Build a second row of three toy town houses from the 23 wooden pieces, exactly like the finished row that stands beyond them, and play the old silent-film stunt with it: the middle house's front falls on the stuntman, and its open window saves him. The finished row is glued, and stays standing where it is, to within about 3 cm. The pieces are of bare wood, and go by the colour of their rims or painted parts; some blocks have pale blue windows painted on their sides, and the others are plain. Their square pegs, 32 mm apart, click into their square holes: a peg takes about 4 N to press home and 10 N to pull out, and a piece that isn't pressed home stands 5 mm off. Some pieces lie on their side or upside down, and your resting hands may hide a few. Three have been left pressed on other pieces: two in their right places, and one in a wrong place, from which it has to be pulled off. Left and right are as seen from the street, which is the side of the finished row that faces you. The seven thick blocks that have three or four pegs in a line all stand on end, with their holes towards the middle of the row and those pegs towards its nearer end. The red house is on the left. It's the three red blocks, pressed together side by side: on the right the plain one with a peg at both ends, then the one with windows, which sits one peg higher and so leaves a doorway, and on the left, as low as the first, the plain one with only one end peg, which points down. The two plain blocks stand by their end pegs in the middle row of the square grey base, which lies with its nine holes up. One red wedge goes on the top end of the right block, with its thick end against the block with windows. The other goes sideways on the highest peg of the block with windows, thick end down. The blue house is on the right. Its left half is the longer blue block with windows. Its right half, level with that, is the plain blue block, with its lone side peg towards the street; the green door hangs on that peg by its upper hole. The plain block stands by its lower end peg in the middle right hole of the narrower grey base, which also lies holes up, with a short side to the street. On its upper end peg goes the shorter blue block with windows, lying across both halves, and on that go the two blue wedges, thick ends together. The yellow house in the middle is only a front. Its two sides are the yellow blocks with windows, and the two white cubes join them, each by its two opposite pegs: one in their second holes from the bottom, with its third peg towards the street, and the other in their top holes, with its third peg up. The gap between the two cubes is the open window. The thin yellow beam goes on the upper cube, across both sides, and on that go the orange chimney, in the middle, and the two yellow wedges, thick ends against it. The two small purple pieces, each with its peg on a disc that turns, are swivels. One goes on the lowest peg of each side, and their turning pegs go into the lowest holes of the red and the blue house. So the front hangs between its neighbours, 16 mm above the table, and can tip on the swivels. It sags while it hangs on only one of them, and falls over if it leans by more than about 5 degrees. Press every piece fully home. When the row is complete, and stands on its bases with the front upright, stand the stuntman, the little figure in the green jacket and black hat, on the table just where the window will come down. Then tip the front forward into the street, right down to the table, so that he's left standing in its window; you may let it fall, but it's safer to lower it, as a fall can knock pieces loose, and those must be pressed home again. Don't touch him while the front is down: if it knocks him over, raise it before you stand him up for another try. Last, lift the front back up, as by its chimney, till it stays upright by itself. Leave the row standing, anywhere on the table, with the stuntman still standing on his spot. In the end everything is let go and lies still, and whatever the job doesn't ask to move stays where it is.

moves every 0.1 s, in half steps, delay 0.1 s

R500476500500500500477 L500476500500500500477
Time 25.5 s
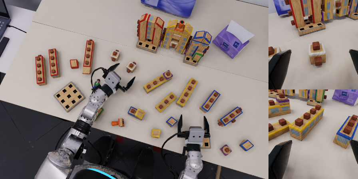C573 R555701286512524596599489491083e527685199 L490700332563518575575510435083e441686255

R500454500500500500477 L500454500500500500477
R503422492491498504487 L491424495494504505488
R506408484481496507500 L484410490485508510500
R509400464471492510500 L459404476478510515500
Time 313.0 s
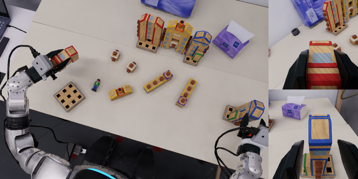C573 R601675281538528588592501461048e552665205 L438660330568523569561534428031e407665255

L465474433477492476490e478494451
L473478435480496481490e482490453
L481482438481498485490e483488457
L486488444483498488490e485488461
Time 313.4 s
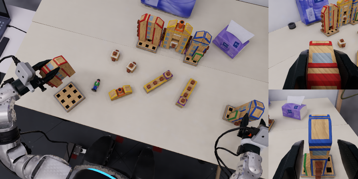C573 R601675281538528588592501461048e552665205 L432656319568523569569513428031e403664247

L493490450485500492490e488488466
L495494458488500497490e490490471
L495496467490500498490e494492478
L496500478494500501490e495494485
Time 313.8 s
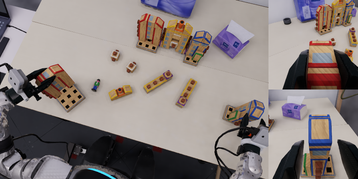C573 R601675281538528588592501461048e552665205 L431654312569525568569502428031e402663242

L497502488e497496488
L496504493
L496504495
L496504495
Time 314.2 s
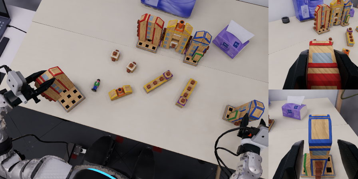C573 R601675281538528588592501461048e552665205 L431654310570526567569501428031e401662241

L496506495
hold
hold
hold
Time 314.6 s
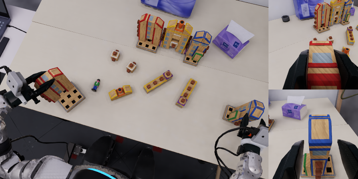C573 R601675281538528588592501461048e552665205 L431654309569527567569501428031e401662240

hold
L500520500
L500536500
L501538502
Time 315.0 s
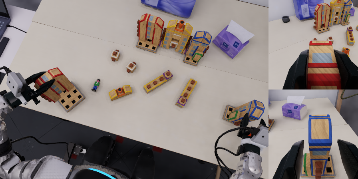C573 R601675281538528588592501461048e552665205 L431656309570526567569501428031e401663239

L499534503
L499530503
L496530502
L496526502
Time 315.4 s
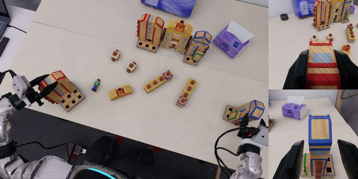C573 R601675281538528588592501461048e552665205 L431661309570526567569501427031e403666237

L496524502
L499524503
L499522503
L498522501
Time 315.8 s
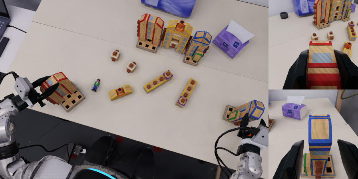C573 R601675281538528588592501461048e552665205 L431664309570526567569501428031e404667236

L496516502
L496510502
L498506501
L498506501
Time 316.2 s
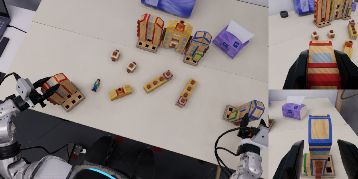C573 R601675281538528588592501461048e552665205 L431666309570526567569501428031e404668236

L498506501
L498506501
L498504501
hold
hold
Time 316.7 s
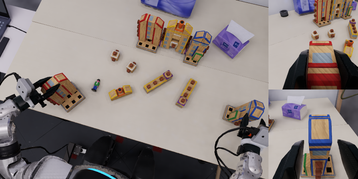C573 R601675281538528588592501461048e552665205 L431667309569527567569501428031e404668235

hold
L504504498501498497490
L508506494503498496490
L509506496
L507502496
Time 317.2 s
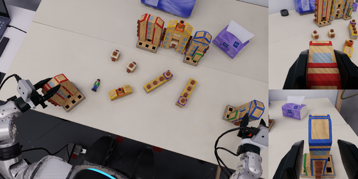C573 R601675281538528588592501461048e552665205 L431668309569526568570500429031e405669235

L504504500
L502504499
L503506501
L502504499
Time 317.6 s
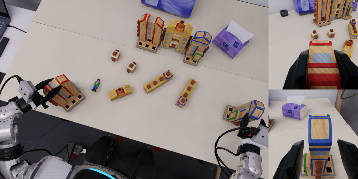C573 R601675281538528588592501461048e552665205 L431669308569525568570501429031e406670234

L500506500
L500506500
L500508500
L500508500498500501490
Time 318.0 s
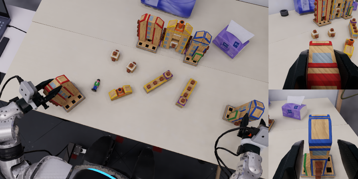C573 R601675281538528588592501461048e552665205 L431670308569525568570501429031e406670234

L500508500
L497508499
L497508499
L500508500
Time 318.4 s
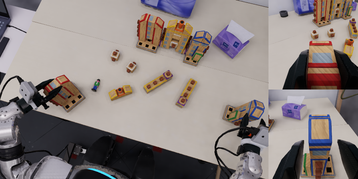C573 R601675281538528588592501461048e552665205 L432670308569525568569502428031e406670234

L500506500
L500508500
L498506501
L500506500
L497512499496498500490
L497518499494498501490
L496522500493498499490
L495528498491496500490
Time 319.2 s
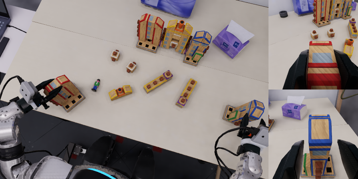C573 R601675281538528588592501461048e552665205 L432670308570524567569502428031e406670234

L492526497491496500490
L494524496491496500490
L496526495491498500490
L493530495489496501490
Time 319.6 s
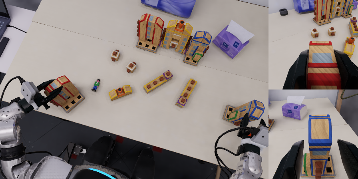C573 R601675281538528588592501461048e552665205 L432672309569525568570501428031e407671233

L493528495489496501490
L493530495487496502490
L490536494485494501490
L490540494483494502490
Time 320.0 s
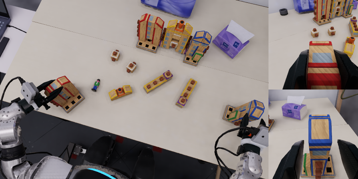C573 R601675281538528588592501461048e552665205 L431672308569525568570501428031e407671233

L488544493481494503490
L487548491479494502490
L487554491477492502490
L500500500500500500490
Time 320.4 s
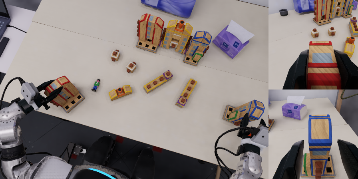C573 R601675281538528588592501461048e552665205 L431672308569524568570502428031e407671233

hold
L499504498
L499508498
L499508498
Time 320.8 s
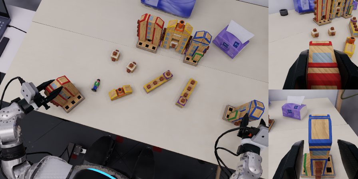C573 R601675281538528588592501461048e552665205 L431672309569524568570501428031e407671233

L499500498
L499492498
L499478498
L499464498
L489454523502490499490
L481446547505480497490
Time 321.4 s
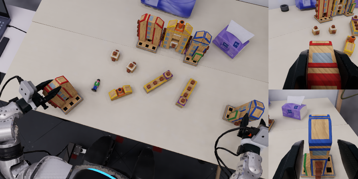C573 R601675281538528588592501461048e552665205 L430671309567529568572499430031e406670234

L484458539507484496490
L475478545505482496490
L470488557504478498490
L463490574504474500490
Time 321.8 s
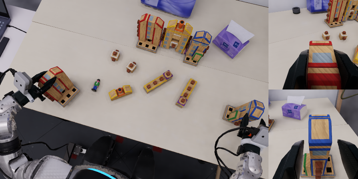C573 R601675281538528588592501461048e552665205 L426667317559528576579499439031e405668240

L472496552503482501490
L471496554504480500490
L468492562505478502490
L462488577508474503490
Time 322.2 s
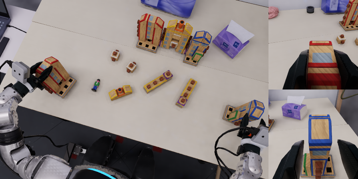C573 R601675281538528588592501461048e552665205 L420668327547529583587497451031e406668246

L473488553506482504490
L473492553505482502490
L469490564508478503490
L471486563510480502490
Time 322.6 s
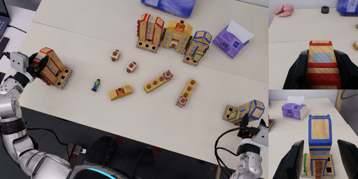C573 R601675281538528588592501461048e552665205 L414670338535529589593498464031e408667253

L477500545506484504490
L485510532506486504490
L494506521508492503490
L499512512505496502490
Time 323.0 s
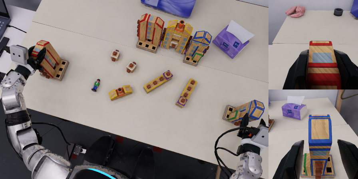C573 R601675281538528588592501461048e552665205 L410672345525528593597499474031e410667259

L502514504
L501518502
L503518501
L503520501
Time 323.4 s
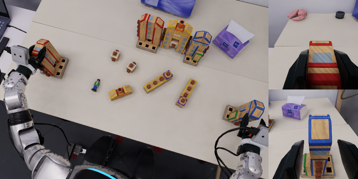C573 R601675281538528588592501461048e552665205 L410673346524524594597501475031e411668259

L502520499496500500519
L502520499496500500519
L504516498496500500515
L505490502
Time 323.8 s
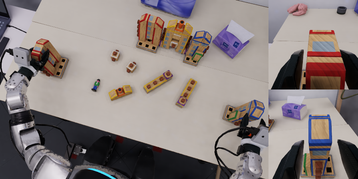C573 R601675281538528588592501461048e552665205 L409677345523528593597500476048e411669258

L506488504
L506486504
L506490504
L501482493
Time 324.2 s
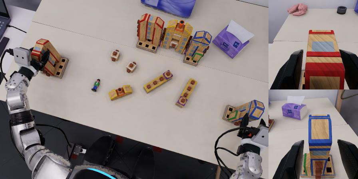C573 R601675281538528588592501461048e552665205 L410677346523528593597500476049e411669258

L497476481
L490466462
L487454451
L499454438495502498493
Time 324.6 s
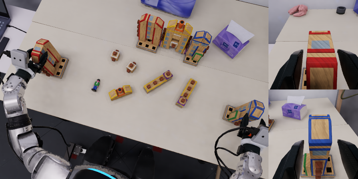C573 R601675281538528588592501461048e552665205 L408674341523528593597502475049e409669255

L512458429491502500493
L518468438489502501500
L525474437487502502500
L527482431483502502500
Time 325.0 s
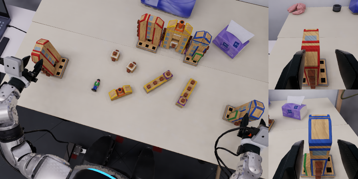C573 R601675281538528588592501461048e552665205 L410667330524533591597502474043e406668248

L531482422483502502500
L536492422481502503500
L543502423481502503500
L543510428479502503500
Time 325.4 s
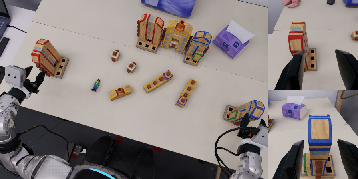C573 R601675281538528588592501461048e552665205 L416663318524541588596503473043e405667246

L551528444478502504500
L563546456476506505500
L572552465479508502500
L570558479478506500500
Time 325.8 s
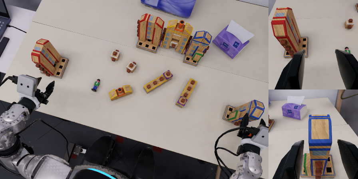C573 R601675281538528588592501461048e552665205 L425667309521551583596505472043e405667246

L566560494479504499500e484476486
L564560504479504499500e488476503
L558566509480502501500
L554568516480500501500
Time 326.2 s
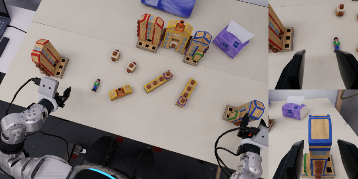C573 R601675281538528588592501461048e552665205 L436677308523561576595504468043e403664245

L550570516479498503500
L544574516478498506500
L540574514478498506500
L533568513480498505500e523508538
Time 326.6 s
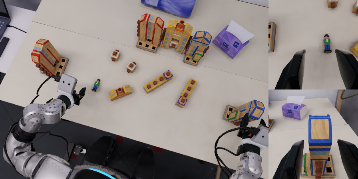C573 R601675281538528588592501461048e552665205 L447687311524568569594502466043e406665252

L524554508485496505500e518508527
L516546510487496506500
L512538512490496503500
L509534509490498503500
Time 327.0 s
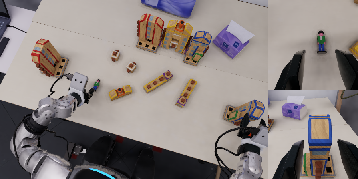C573 R601675281538528588592501461048e552665205 L452696313521574564594502466043e410667258

L506528508492498502500
L506522508
L504522507
L505518506496498502500
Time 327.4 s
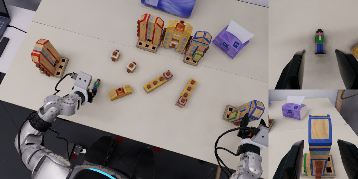C573 R601675281538528588592501461048e552665205 L454700314520577561594502466043e412668260

L506516508
L506516508496498500500
L501512506
L500506504e512510501
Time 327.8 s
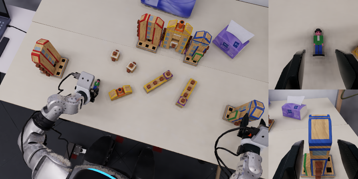C573 R601675281538528588592501461048e552665205 L455702315520578560594502466043e414669261

L499504503e509510500
L498500505
L496498506
L497498504
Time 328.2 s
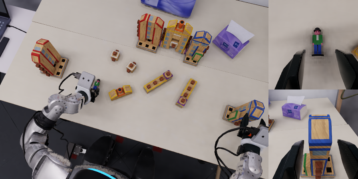C573 R601675281538528588592501461048e552665205 L455703315520578559594502466043e414670261

hold
hold
hold
hold
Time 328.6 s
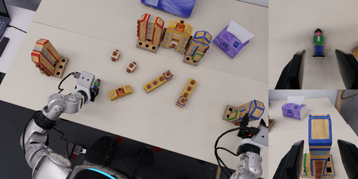C573 R601675281538528588592501461048e552665205 L455703315520578559594502466043e415670261

R479494499500502500500 L505514515501500502500
R460490495 L510530531503502501500
R436488505503504501507 L510540531
R423486515504504500507 L505542524
R425490519 L504534518
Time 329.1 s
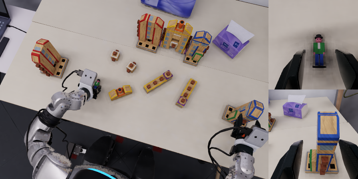C573 R594674281541528587591500458053e550668202 L456708319520578560594502466043e417672263

R427496518500502500500 L503526514
R424502517 L503520510
R416510519498504501500 L504516509
R418518518 L504510507503500501460
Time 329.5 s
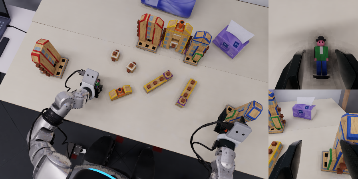C573 R581673284542527587590500456055e546673203 L457712321519578560594503466043e419672263

R418524520500504500500 L502504504501500502460
R420528519 L503500501500500500473
R422534518498504496500 L503500501500500500482
R426538516 L502500499500502500482
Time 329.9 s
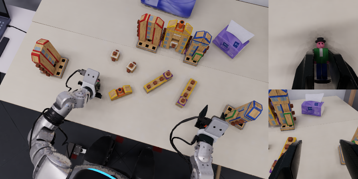C573 R566677288544527586589502454055e540679205 L457713322519578560594503466019e419673263

R426540516498504496500 L502500499500502500482
R427542518
R427546518501504497500
R428548517
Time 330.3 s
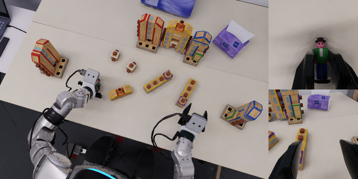C573 R554684291546527584588501452055e533683207 L457713322519578560594503466019e419673263

R437554526499504498500 L502492499
R444558536 L500486500
R460544528 L503484501
R476522514 L503474501
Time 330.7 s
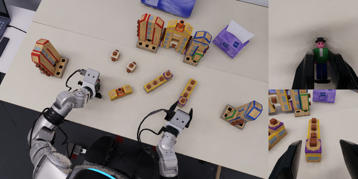C573 R545694295549527583586500449055e526686210 L457713322519578560594504466019e419672264

R485504505 L501466502
R487498504 L519460520501506497490
R487498504 L537460540501512497490
R487498504 L548482552499512498490
